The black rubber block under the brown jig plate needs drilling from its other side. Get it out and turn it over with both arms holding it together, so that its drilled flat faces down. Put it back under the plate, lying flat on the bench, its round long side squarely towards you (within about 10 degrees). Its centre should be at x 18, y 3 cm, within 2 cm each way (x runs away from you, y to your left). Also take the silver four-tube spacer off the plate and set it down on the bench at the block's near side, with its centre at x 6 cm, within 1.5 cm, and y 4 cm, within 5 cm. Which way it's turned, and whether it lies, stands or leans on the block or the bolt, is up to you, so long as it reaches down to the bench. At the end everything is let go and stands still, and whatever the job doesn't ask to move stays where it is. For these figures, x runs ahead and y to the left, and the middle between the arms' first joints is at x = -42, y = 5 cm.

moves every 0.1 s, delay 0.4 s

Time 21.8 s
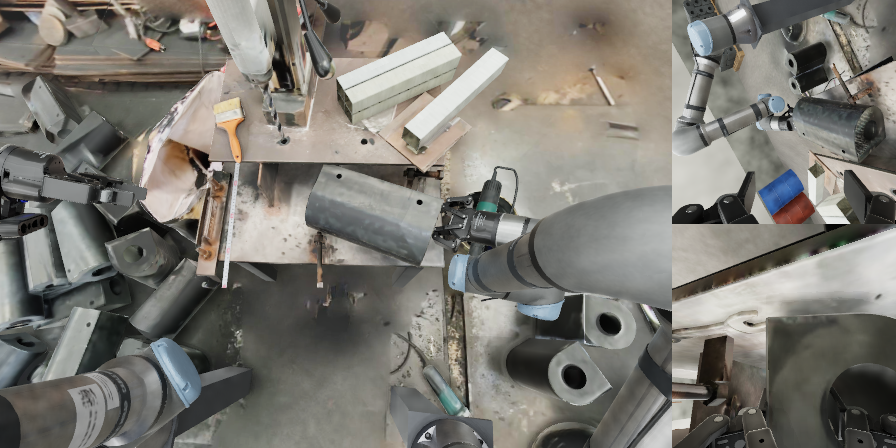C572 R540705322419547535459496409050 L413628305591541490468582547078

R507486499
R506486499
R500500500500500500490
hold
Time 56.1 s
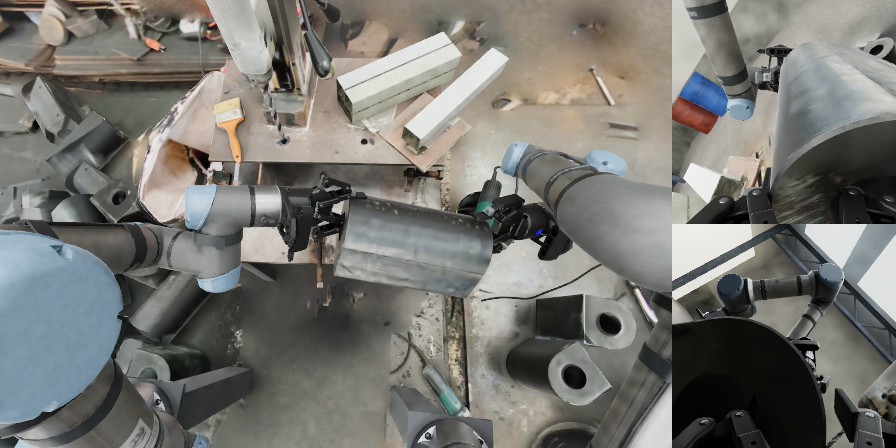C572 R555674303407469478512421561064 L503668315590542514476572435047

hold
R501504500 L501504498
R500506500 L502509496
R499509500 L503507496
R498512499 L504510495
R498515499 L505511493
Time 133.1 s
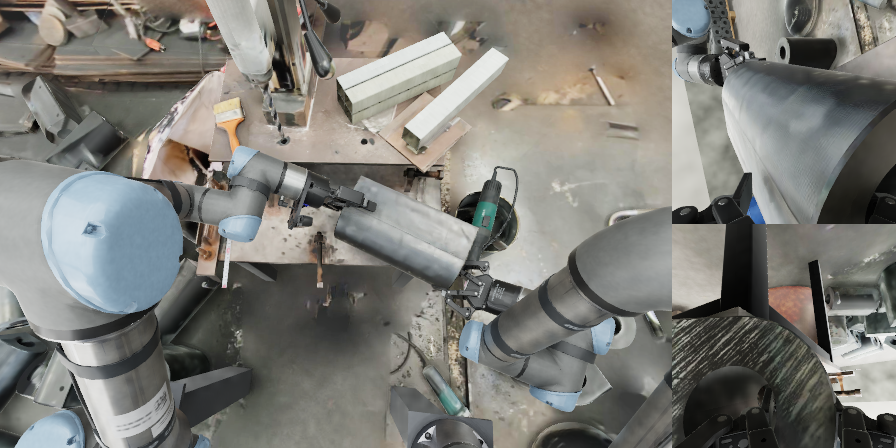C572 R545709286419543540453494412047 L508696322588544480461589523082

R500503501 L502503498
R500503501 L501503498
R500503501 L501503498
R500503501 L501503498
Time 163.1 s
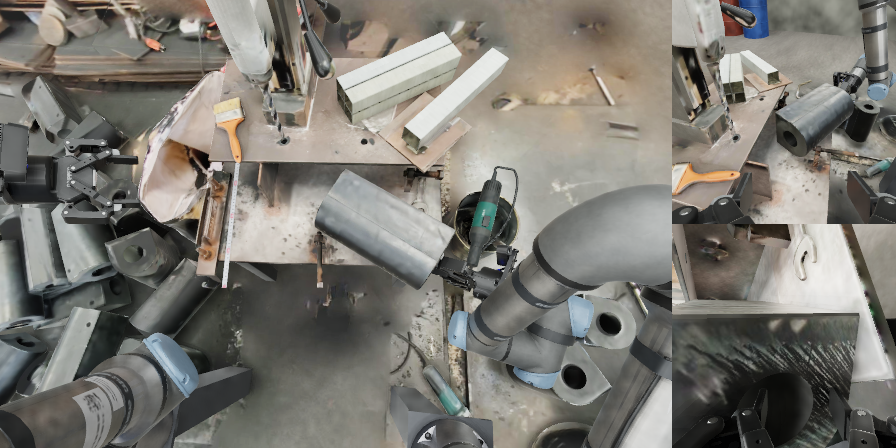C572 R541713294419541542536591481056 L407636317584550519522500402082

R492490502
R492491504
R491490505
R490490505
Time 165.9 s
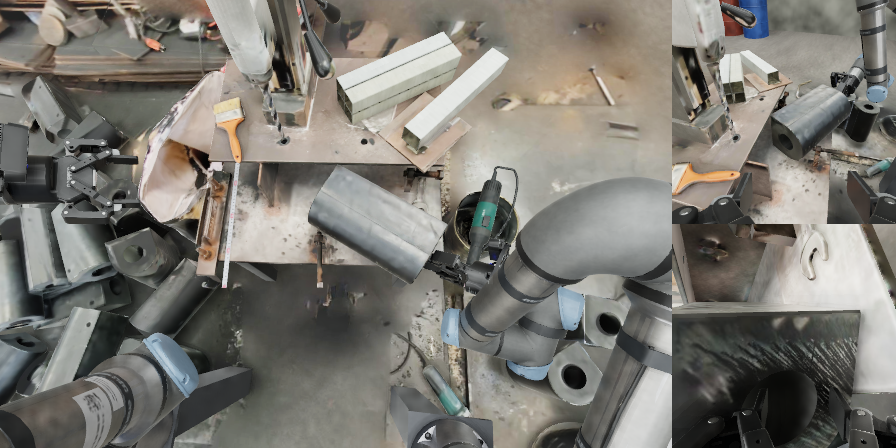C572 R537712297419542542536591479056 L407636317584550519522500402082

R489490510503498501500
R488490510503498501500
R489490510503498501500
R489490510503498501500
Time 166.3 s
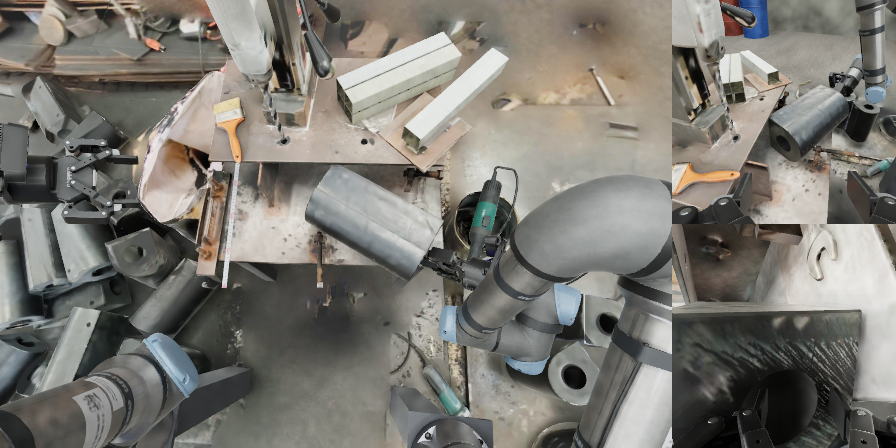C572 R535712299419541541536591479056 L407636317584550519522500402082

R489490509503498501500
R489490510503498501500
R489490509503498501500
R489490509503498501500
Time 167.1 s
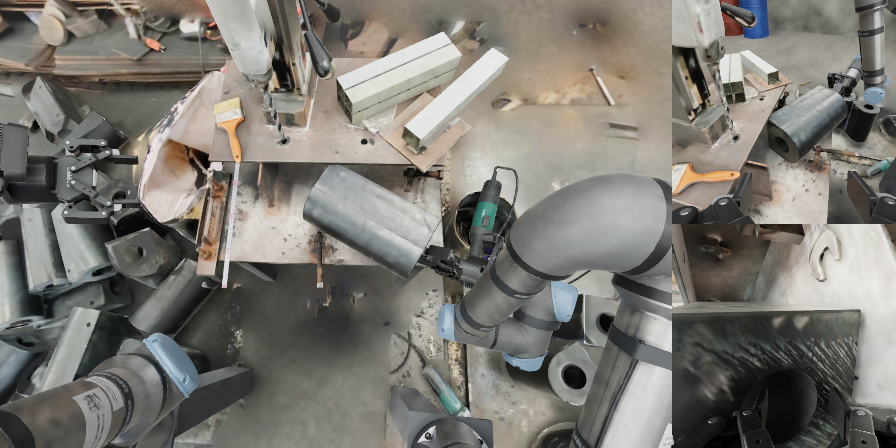C572 R534712301418541541536591480056 L407636317584550519522500402082

R493490506503498501500
R496491504503498501500
R497491503503498501500
R497492502503498501500
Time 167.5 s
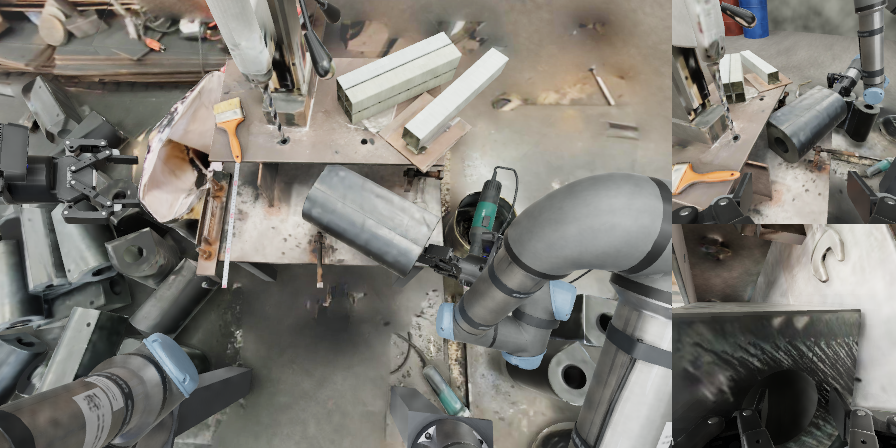C572 R533712301418541540536591480056 L407636317584550519522500402082

R498493501502498501500
R499494501
R499494501
R499494501
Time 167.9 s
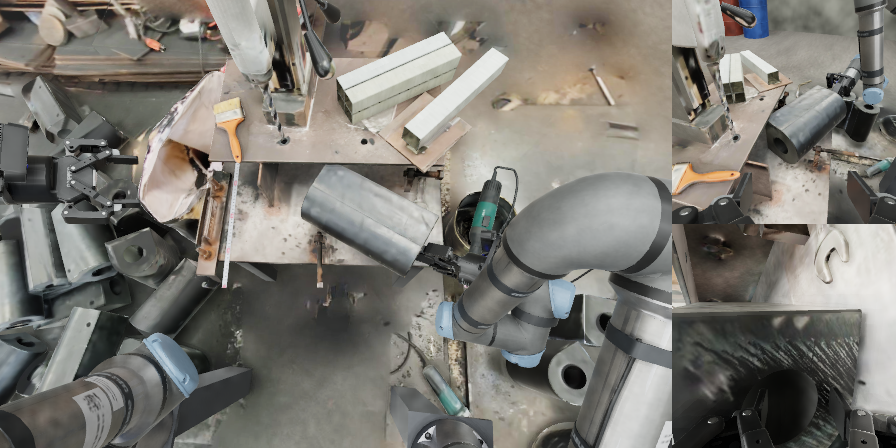C572 R533711302418541540536591480056 L407636317584550519522500402082

R499495501
R499495501
R499495501
R500500500500500500500
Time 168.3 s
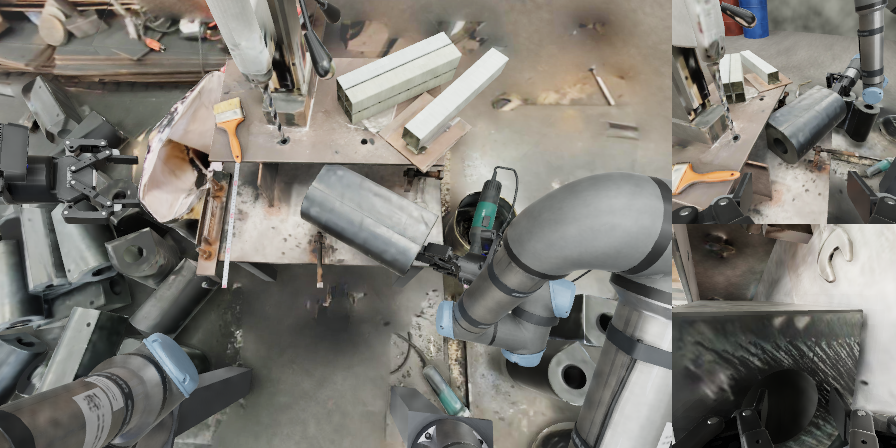C572 R533711302418540540536591481056 L407636317584550519522500402082

hold
R500501500
R500502500
R500502500
R500502500
R501501500
R501501499
R502500499
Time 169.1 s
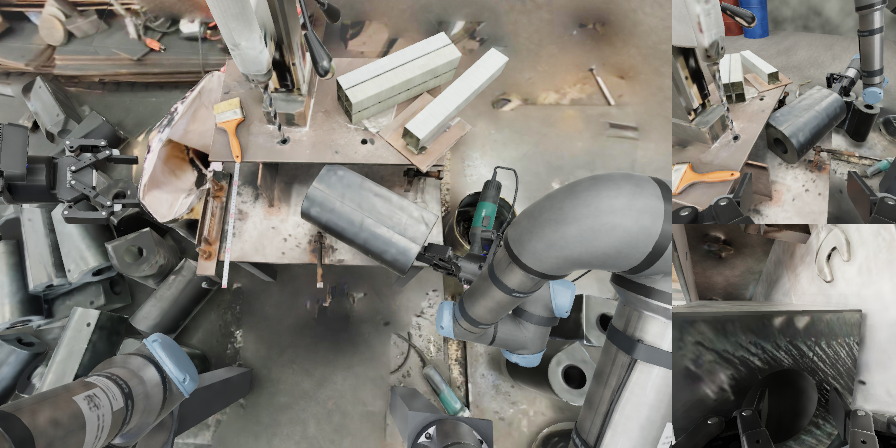C572 R533711301418541540536591481056 L407636317584550519522500402082

R502501499
R502502499
R501502499
R500502500
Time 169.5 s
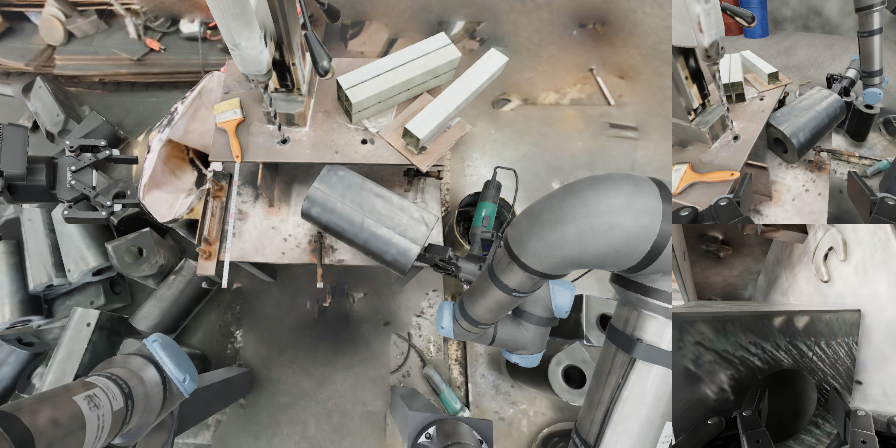C572 R533712301418541540536591481056 L407636317584550519522500402082

hold
hold
hold
hold
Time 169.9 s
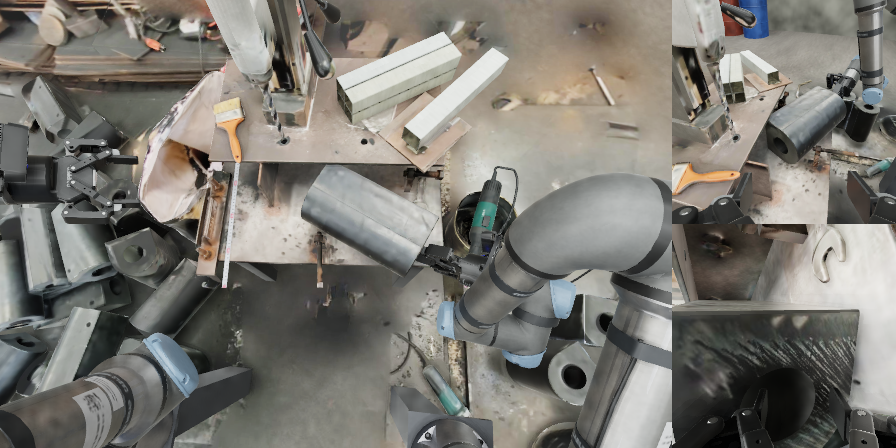C572 R534712301417540540536592481056 L407636317584550519522500402082

R500502502501499500500
R500504503502497501500
R499502504502497501500
R498500503
R497496503
R496493503
R495490502
R493488501500501500500
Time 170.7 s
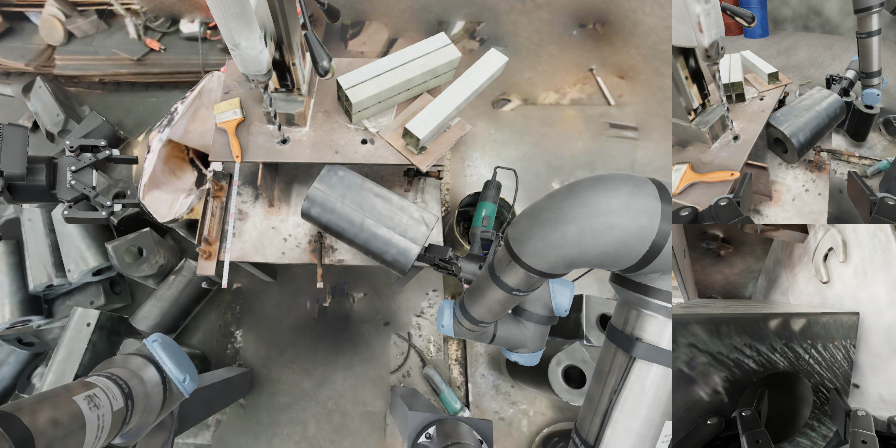C572 R534713302417539539536592483056 L407636317584550519522500402082

R492488500
R491488500
R489488499501502500500
R488488499
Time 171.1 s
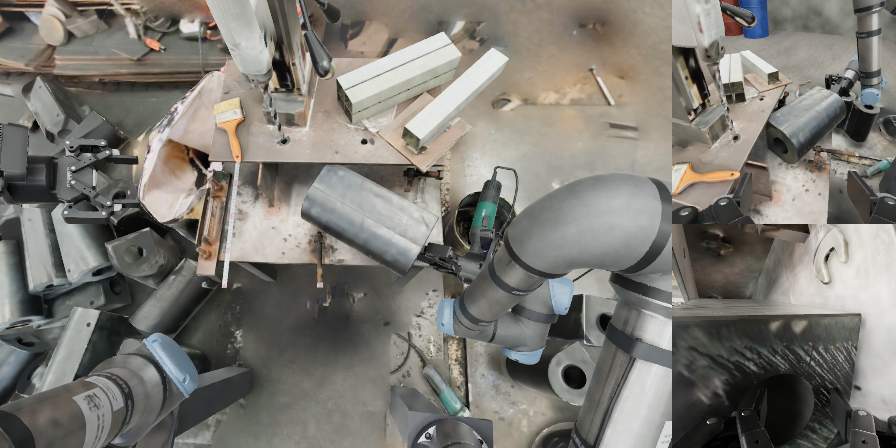C572 R533713302417540538536592483057 L407636317584550519522500402082

R487489499502502501500
R486488499502503501500
R485490499502502501500
R486491499502503501500
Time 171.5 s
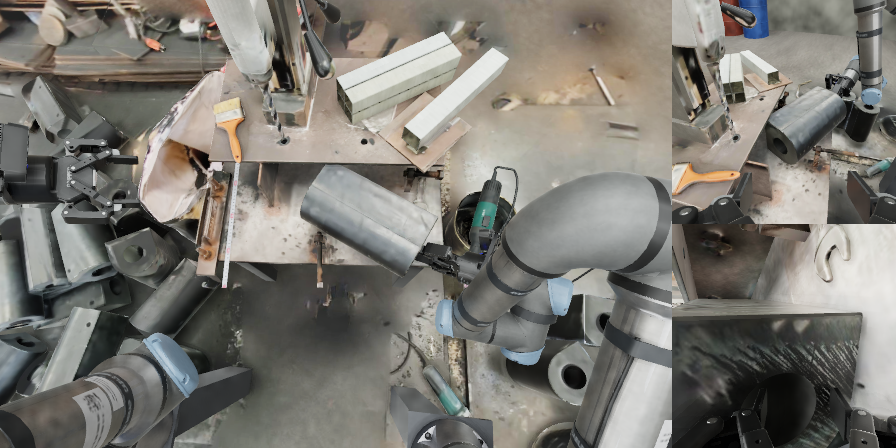C572 R533712302417540539536592482057 L407636317584550519522500402082

R485490500502502501500
R486491500
R489492502
R488491503
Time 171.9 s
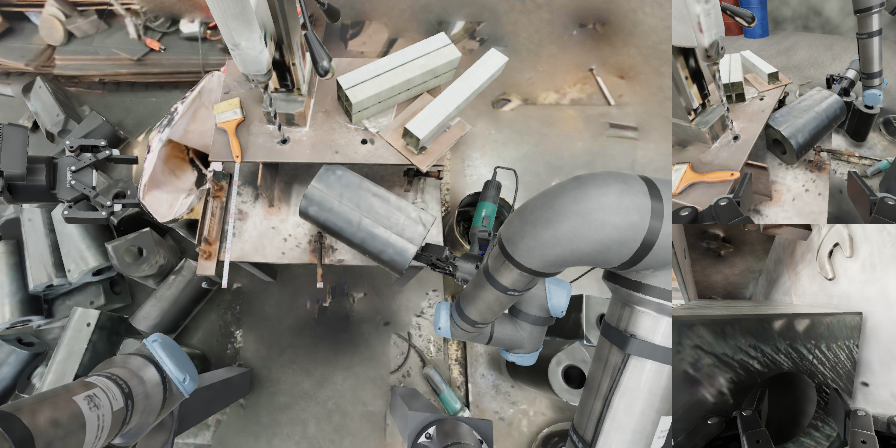C572 R531712302418540540536591481056 L407636317584550519522500402082

R488491504
R487490505
R488491505
R488491506
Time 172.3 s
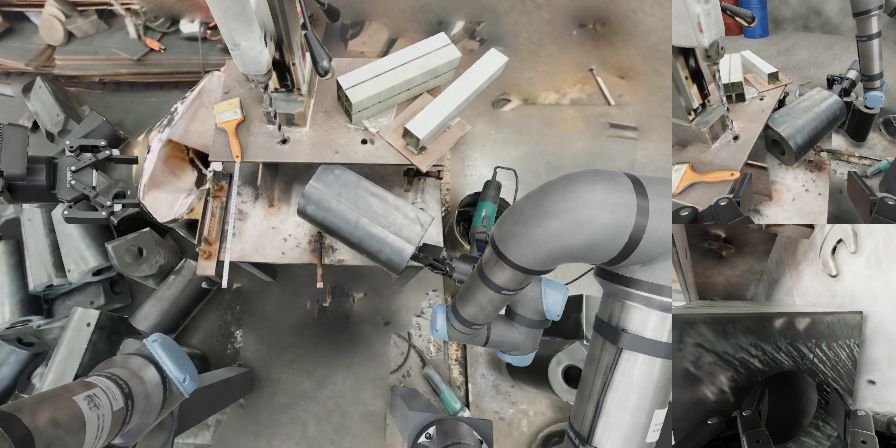C572 R530712302418540541535591481056 L407636317584550519522500402082

R489491506502499501500
R488490508503499501500
R487490508503498501500
R487489509503498501500
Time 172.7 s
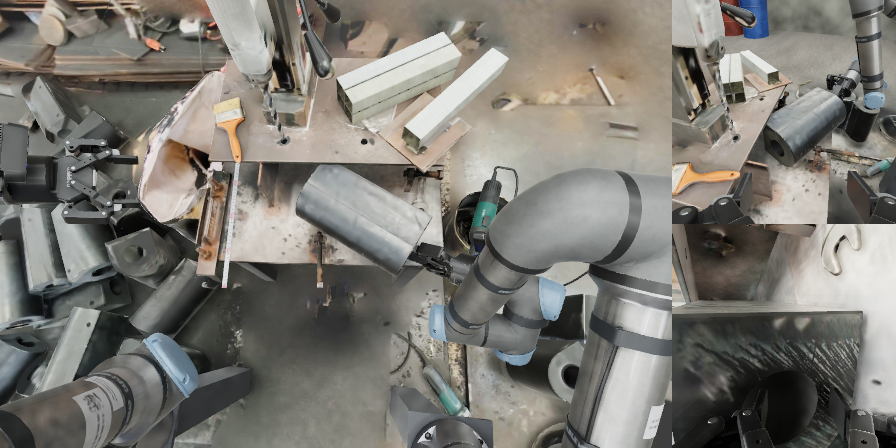C572 R529711302419540542535591480056 L407636317584550519522500402082

R487490508503498502500
R486489509503498502500
R487489509503498502500
R486489510503498502500
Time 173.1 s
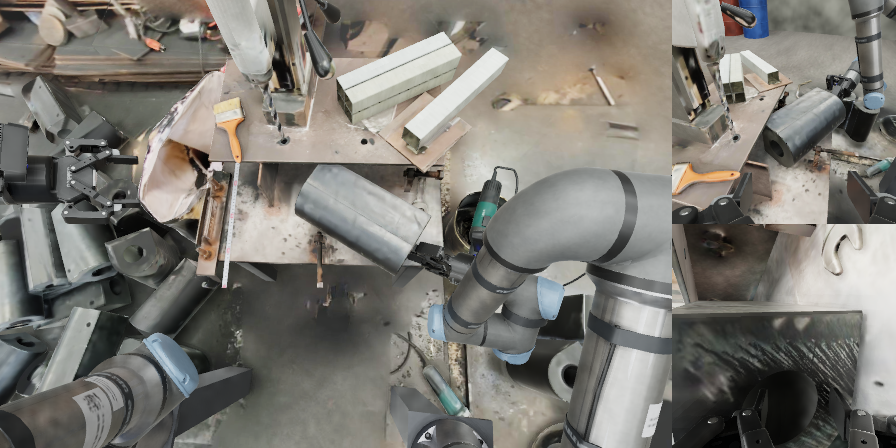C572 R529712302419540542535591480056 L407636317584550519522500402082

R487490509503497501500
R487490509503497501500
R487490509503497501500
R486489510503497501500
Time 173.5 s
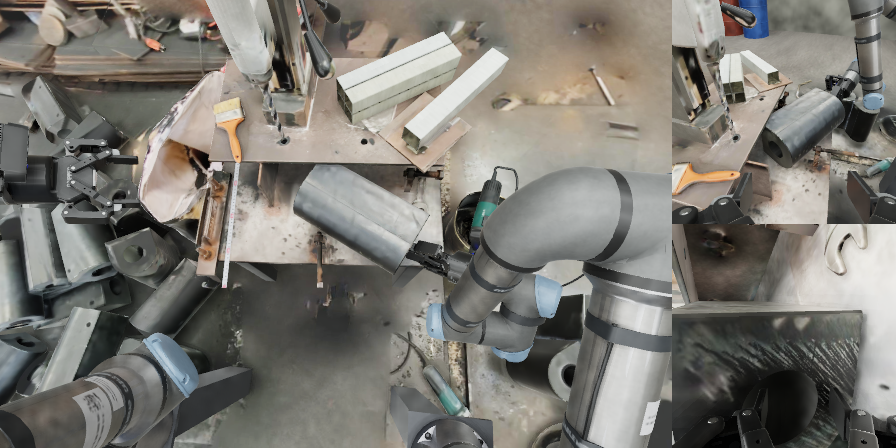C572 R528711303419540542535591480056 L407636317584550519522500402082

R487489510503498501500
R486488511503497501500
R485486512504497502500
R486487511504497501500
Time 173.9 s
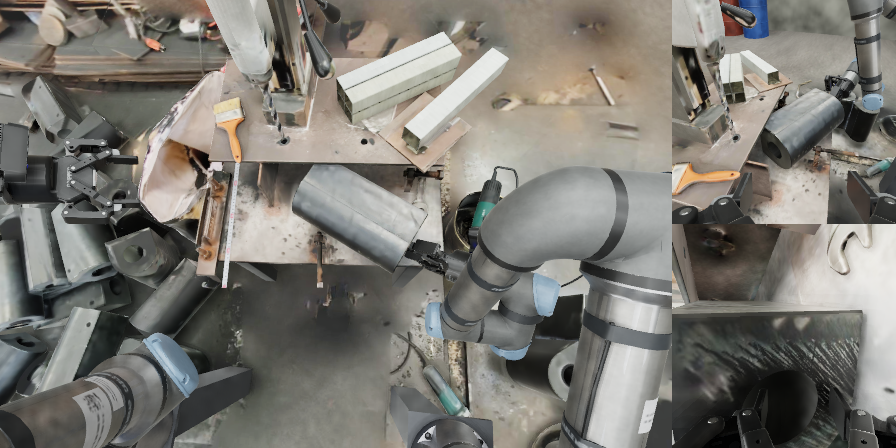C572 R527712304418540541535592480056 L407636317584550519522500402082

R485486512504497502500
R484485513504497502500
R485485512504497502500
R484485512504497502500
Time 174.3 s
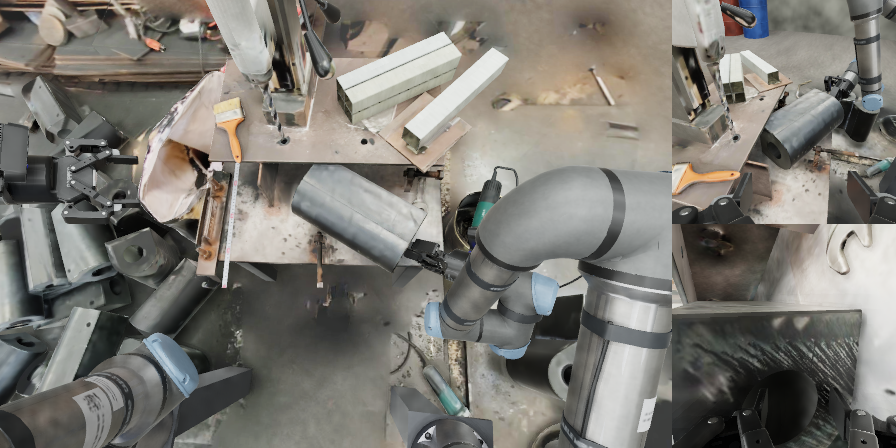C572 R526712304418540541535591479056 L407636317584550519522500402082

R485485512504497502500
R485485512504497502500
R487485510504497501500
R488486509504497501500
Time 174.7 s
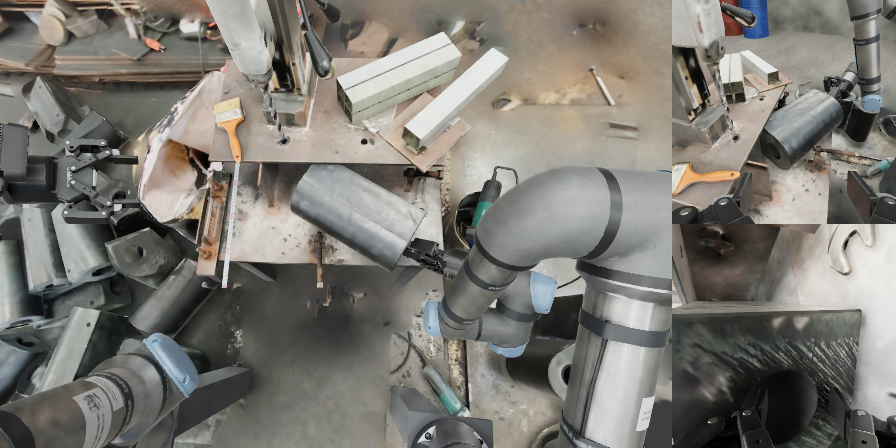C572 R526712305418540541535591479056 L407636317584550519522500402082

R490486507504497501500
R491486507504497501500
R493488505503498501500
R497491503503498501500
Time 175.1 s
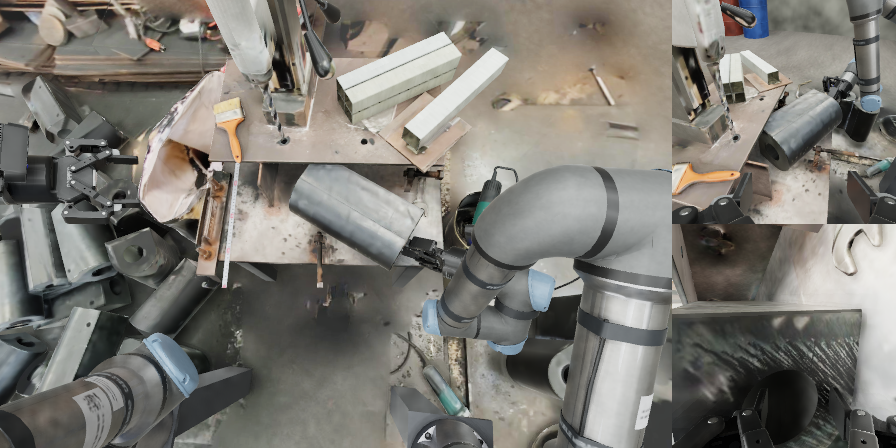C572 R525712306418540541535592480056 L407636317584550519522500402082

R498491502503499501500
R498490502503499501500
R498490502503499501500
R498491502
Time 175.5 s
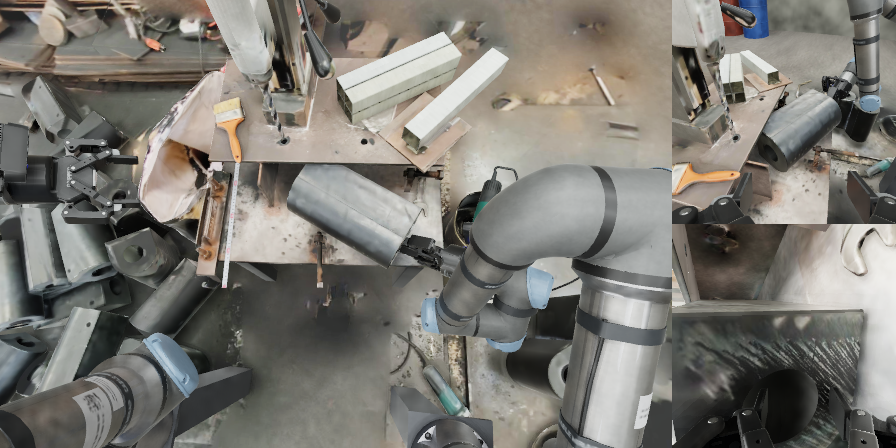C572 R524711306418540540535592481056 L407636317584550519522500402082

R498492501
R498493501
R499493501
R499494501
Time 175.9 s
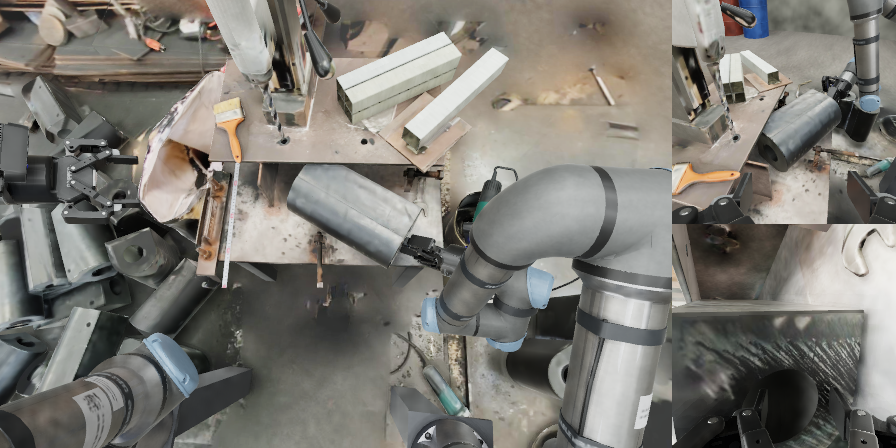C572 R524711307417539541534592481056 L407636317584550519522500402082

R500500500500500500500
hold
R500501500
R501502499
R501502499
R502501499
R502501499
R502500499
R501500499
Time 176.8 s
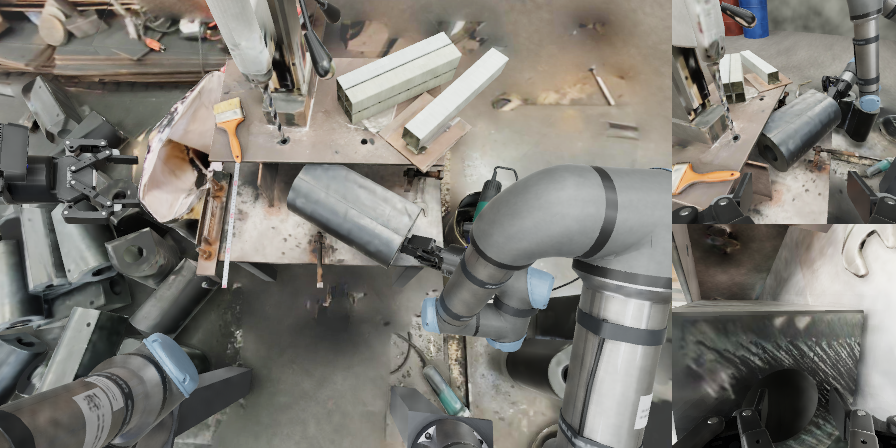C572 R524711307418539541534592481056 L407636317584550519522500402082

R501501499
R500502499
R500503500
R500503500
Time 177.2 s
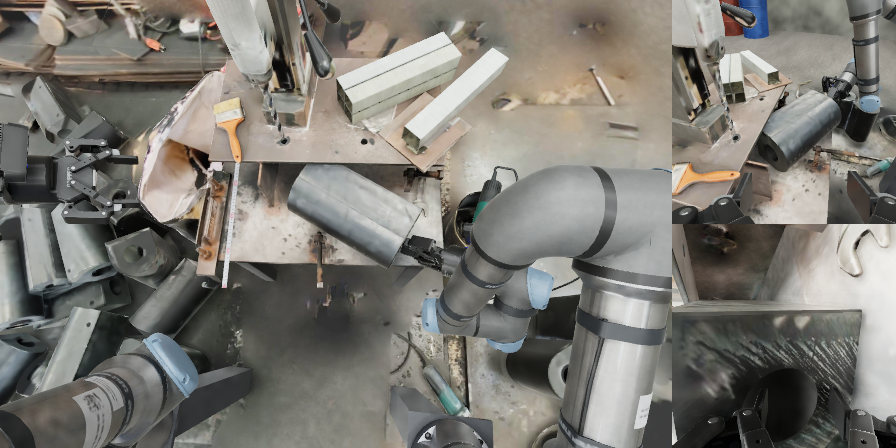C572 R524712306418539541535592481056 L407636317584550519522500402082

hold
hold
hold
hold
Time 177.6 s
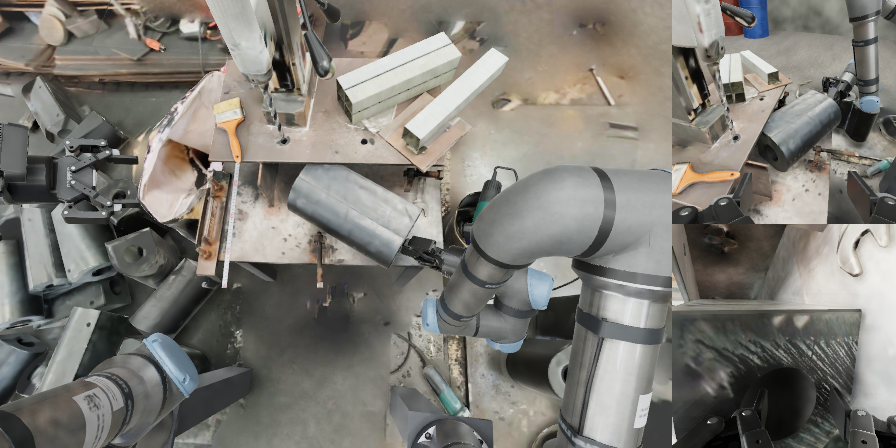C572 R524712306417539541534592482056 L407636317584550519522500402082

hold
R500500503501501500500
R500500505502502501500
R499497506
R498494505
R497492505
R497490504
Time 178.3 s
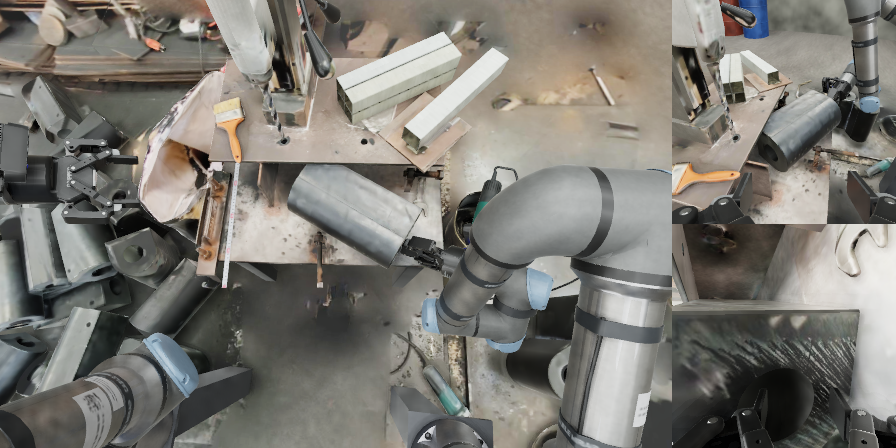C572 R524713306417539541534592482056 L407636317584550519522500402082

R496490505501499500500
R495490506
R495491505
R495493505
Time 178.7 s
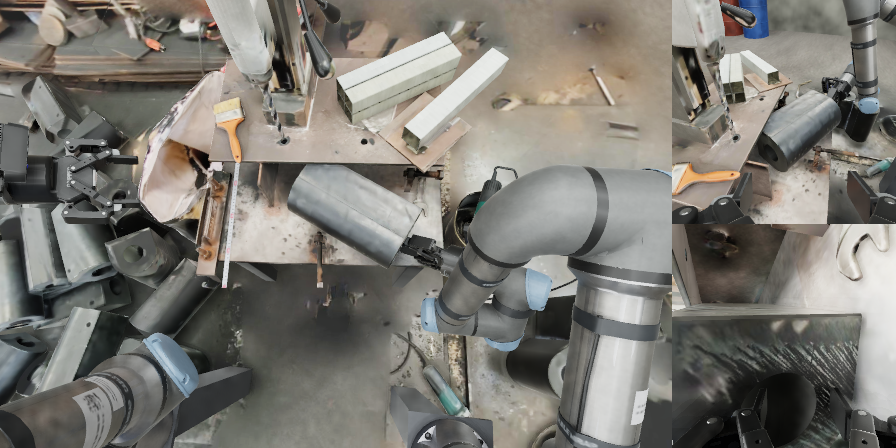C572 R524712307418538543533592482057 L407636317584550519522500402082

R495494506
R495495506501498500500
R495496506
R494494508502497500500
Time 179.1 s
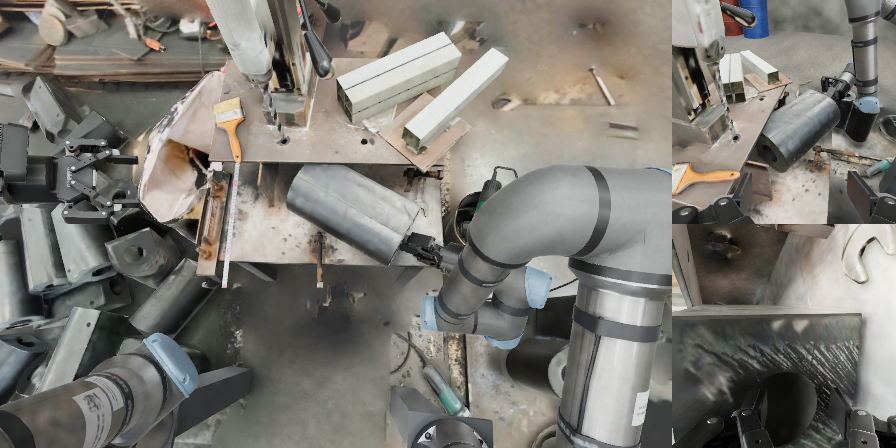C572 R524711308418538542534592481057 L407636317584550519522500402082

R493493508502497501500
R493492509502497501500
R492492511502497501500
R492491511502497500500
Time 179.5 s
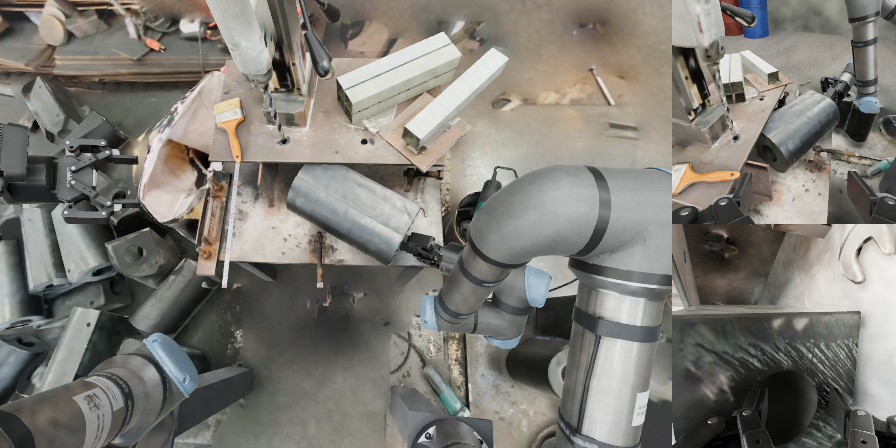C572 R524712308418539542534592481056 L407636317584550519522500402082

R500500500500500500500
hold
R504500496
R506500493
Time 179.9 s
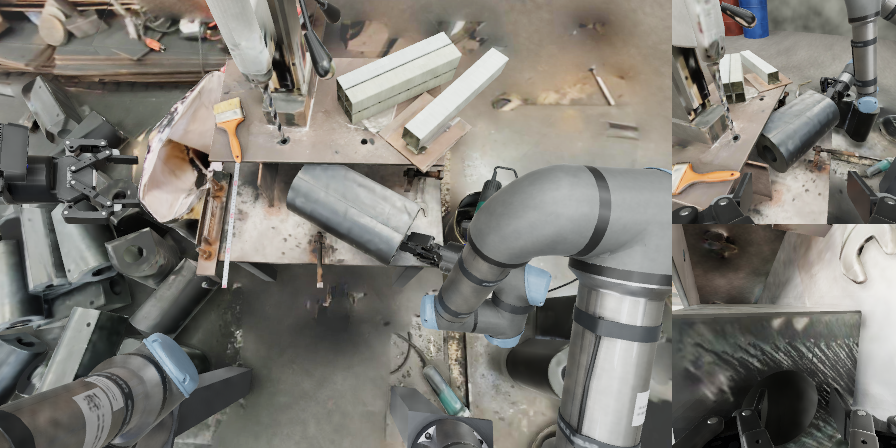C572 R524712309418539541534592481056 L407636317584550519522500402082

R505499493
R504499495
R503499496
R502500498
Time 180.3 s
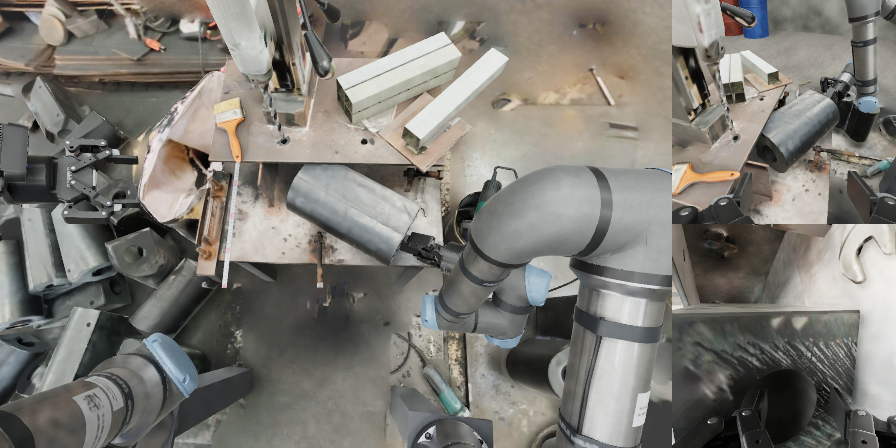C572 R524712308417539541534592481056 L407636317584550519522500402082

hold
hold
hold
hold
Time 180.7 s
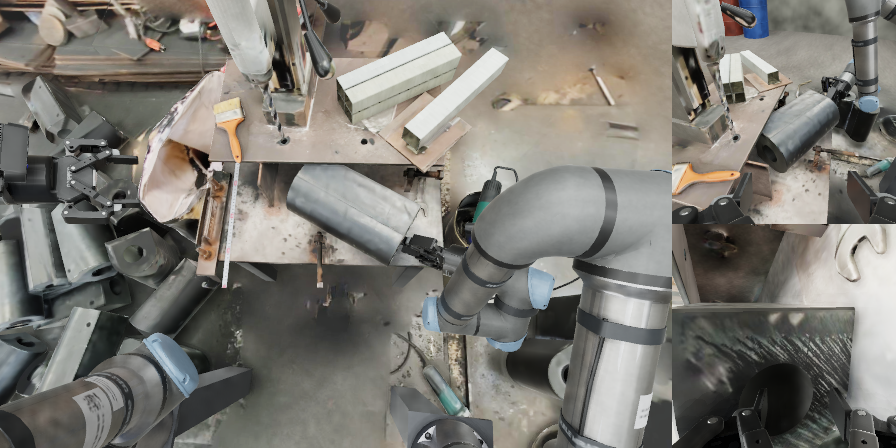C572 R525712307418539541534592481056 L407636317584550519522500402082

R499502502501499500500
R498504505502497500500
R497503506502498500500
R495502506
R495499506
R494497505
R495494504
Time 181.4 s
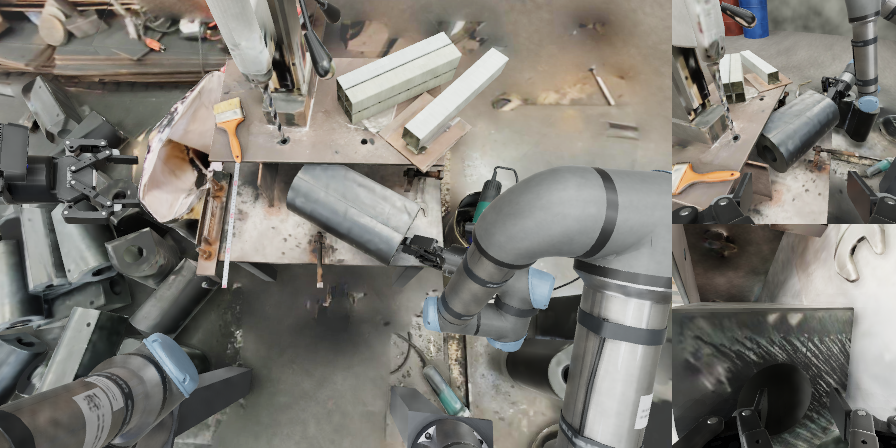C572 R525712307417538541534592482056 L407636317584550519522500402082

R495491504
R495489504
R496488505
R495488505501498500500
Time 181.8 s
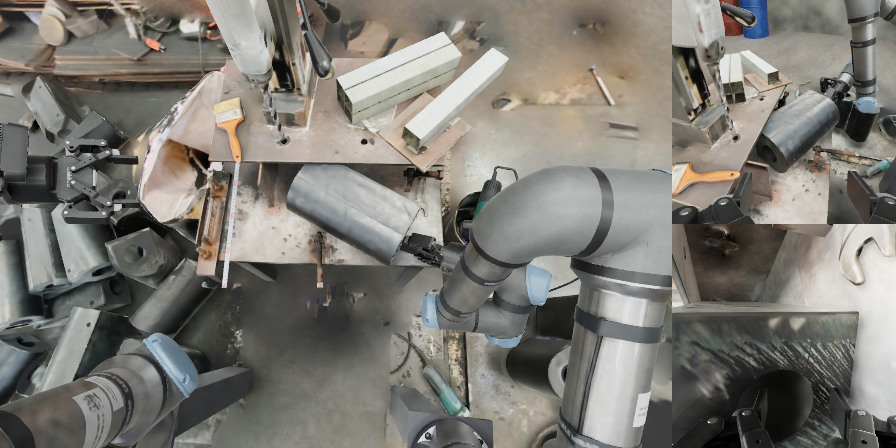C572 R524713308417538540534593483056 L407636317584550519522500402082

R495489505
R495492505
R495492506502498501500
R494492506502498501500
